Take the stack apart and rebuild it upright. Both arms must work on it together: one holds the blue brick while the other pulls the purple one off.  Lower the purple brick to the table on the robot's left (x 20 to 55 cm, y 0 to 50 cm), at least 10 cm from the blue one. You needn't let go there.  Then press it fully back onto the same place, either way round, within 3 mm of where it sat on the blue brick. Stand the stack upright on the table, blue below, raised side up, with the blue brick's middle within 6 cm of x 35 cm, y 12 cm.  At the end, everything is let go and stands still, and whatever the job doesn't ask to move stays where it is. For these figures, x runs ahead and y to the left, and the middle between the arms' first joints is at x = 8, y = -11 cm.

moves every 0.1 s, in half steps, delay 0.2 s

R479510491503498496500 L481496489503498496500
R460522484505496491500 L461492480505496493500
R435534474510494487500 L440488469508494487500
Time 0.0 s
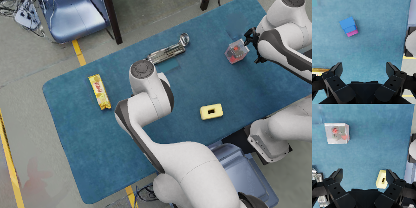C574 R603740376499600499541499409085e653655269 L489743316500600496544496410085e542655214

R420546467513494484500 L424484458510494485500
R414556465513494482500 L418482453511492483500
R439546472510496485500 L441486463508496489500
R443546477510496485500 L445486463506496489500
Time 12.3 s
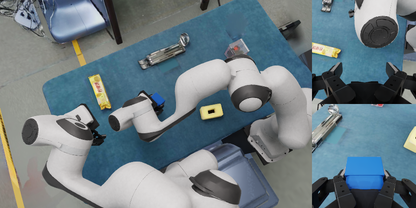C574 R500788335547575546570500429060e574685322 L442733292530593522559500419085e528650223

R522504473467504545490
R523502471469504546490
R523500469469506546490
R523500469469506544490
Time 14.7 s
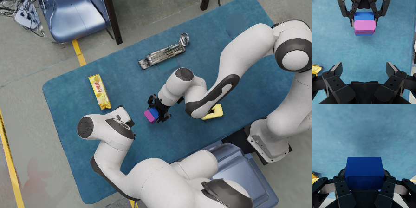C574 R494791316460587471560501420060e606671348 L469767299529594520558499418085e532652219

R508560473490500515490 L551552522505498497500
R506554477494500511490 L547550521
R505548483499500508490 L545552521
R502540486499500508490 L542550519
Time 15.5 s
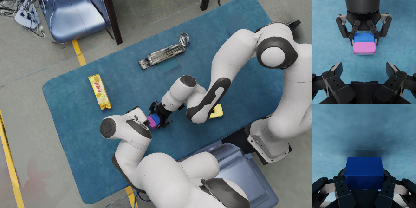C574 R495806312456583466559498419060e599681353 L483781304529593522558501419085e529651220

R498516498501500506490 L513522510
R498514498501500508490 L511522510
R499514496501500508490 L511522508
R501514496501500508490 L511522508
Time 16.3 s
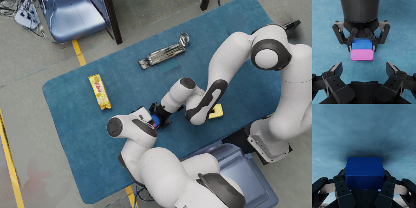C574 R495810312455583466559499419060e596684353 L487786305529593522559501419085e526650223

R505510497 L495506503
R507510497 L494506501
R509510497 L492506499
R509510497 L492504501
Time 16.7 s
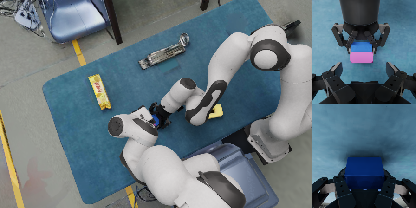C574 R494810312454582467558500419060e595684353 L488786306530593522559501419085e526650225

R509510497 L492500501
R509510497 L493498503
R510510498 L497496504
R509510497
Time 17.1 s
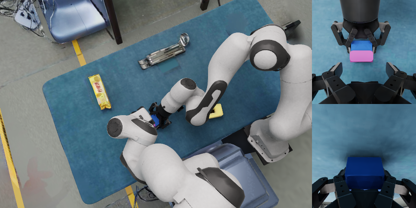C574 R494810312453582467559500419060e595684353 L487787306530593522559501419085e525649226

R509510497
R510510498 L504498499
R510510498 L504498499
R510510498 L504498499
R510510498 L504498499
R509510497 L504498499
R510510498
R510510498
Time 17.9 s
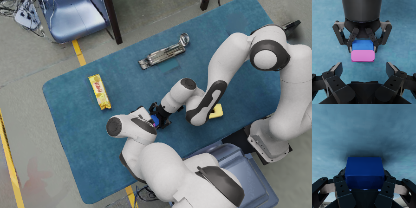C574 R494810312453582467559500419060e595684353 L487787306530593522558500419085e525649227

R510510498
R509510497
R510510498 L505516507
R509510497 L510534512
R510510498 L516552517
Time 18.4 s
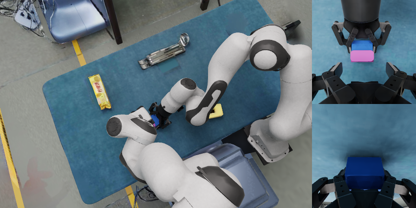C574 R494810312453582467559500419060e595684353 L487787306530593522559500419085e524649228

R509510497 L514564516
R509510497 L511568510
R509508497 L504560503495502505500
R510510498 L498550502495502505500
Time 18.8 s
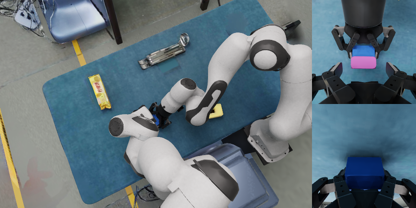C574 R494810312453582467559500419060e595684353 L491792309532591524560500420085e521648233

R510510498 L491542503495502505500
R509508497 L487534506497502506500
R509510497 L487532506497502508500
R510510498 L487532504497502508500
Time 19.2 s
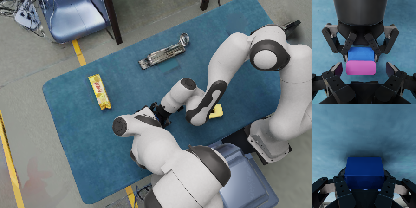C574 R494810312453582467559500419060e595684353 L493797310533591523560499420085e517648241

R509510497 L490532502497502508500
R510508498 L488530500497502508500
R510510498 L484524498497502508500
R509508497 L482518497497502508500
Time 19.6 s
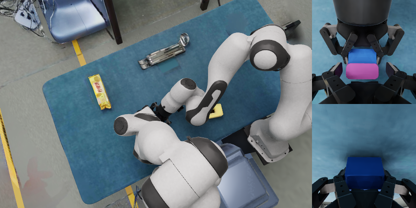C574 R494810312453582467559500419060e595684353 L494799311533591524560499420085e516648246

R510508498 L482514497497502508500
R510510498 L482512497497500508500
R509508497 L484512496497500508500
R510508498 L488510496497502506500
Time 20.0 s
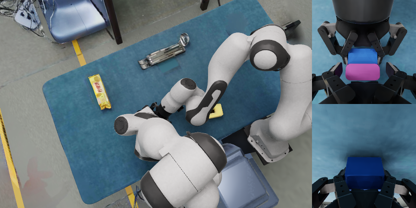C574 R494810312453582467559500419060e595684353 L493800311533592523559499420085e515648249

R510510498 L492508497
R510510498 L496504499
R510510498
R510510498
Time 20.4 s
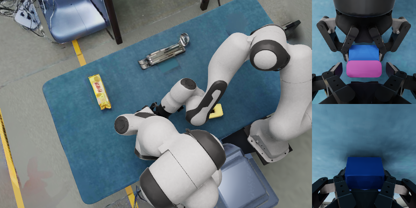C574 R494810312453582467559500419060e595684353 L491802311531593522559500419085e515648250

R510508498
R510508498
R510510498
R510510498 L502498500502498500460
R510508498 L502498500502498500460
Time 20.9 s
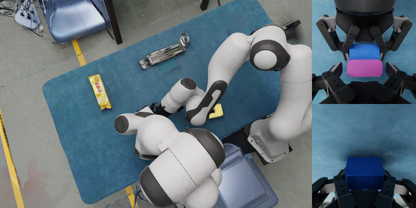C574 R494810312453582467559500419060e595684353 L491802311530593521559500419085e515648251

R509508497 L502498500502500500460
R510508498 L502498498500500500460
R510510498 L502498498500500500460
R511508496 L502498500500500500460
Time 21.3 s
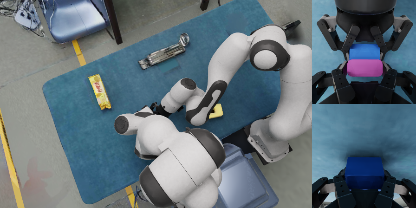C574 R494810312453582467558501419060e595684353 L491802311530593522559500419060e515648251

R511508496 L502498500500500500460
R511508496 L502498500500500500460
R511508496
R511508496
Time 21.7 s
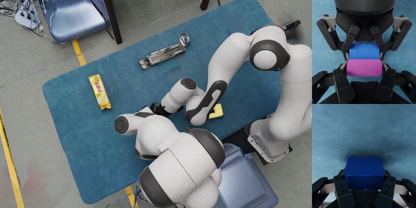C574 R494810312453582467558501419060e595684353 L491802311530593522559500419060e515648250

R511508496
R511508496
R511508496 L502480500
R511508496 L502462500
R511508496 L500444498
R511508496 L498430498
R511508496 L478438483505496497490
R511508496 L463452466505496495490
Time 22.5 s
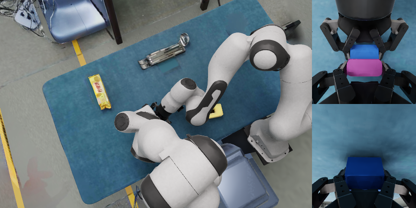C574 R494810312453582467558501419060e595684353 L490797311529594520558500418060e517648244

R511508496 L445474449503496494490
R511508496 L434494439
R511508496 L431504439
R511508496 L424510440499502496490
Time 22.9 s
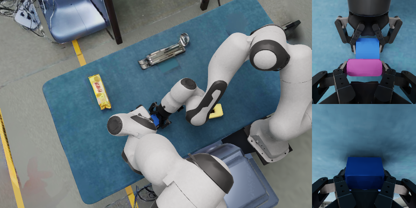C574 R494810312453582467558501419060e595684353 L483791307528593523560502420060e519648234

R511508496 L418516441497504495490
R511508496 L414522440495506495490
R511508496 L420542443493506495490
R511508496 L427560448493506495490
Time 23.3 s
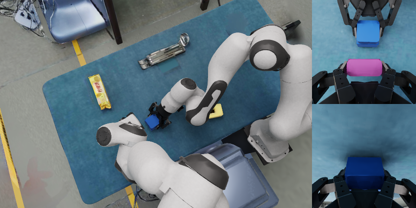C574 R494810312453582467558501419060e595684353 L472792299528593526561504421060e517648235

R511508496 L436570454493504495490
R511508496 L457558467493504495490
R511508496 L469560479491506495490
R511508496 L476556488493506495490
